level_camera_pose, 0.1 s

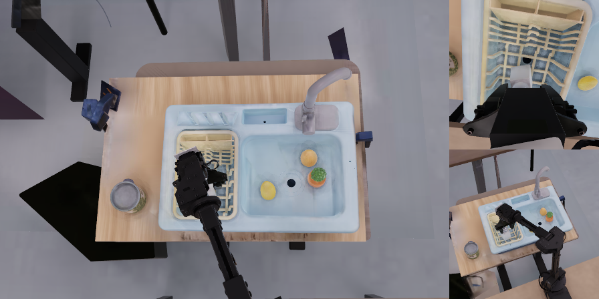R -122 844 140, 0 100 -2, 99 0 14, 41. Camera 959, -9 97 24, 100 9 0
R469711285500600498599500514041

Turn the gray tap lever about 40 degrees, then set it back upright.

R470703285500600499599501514042
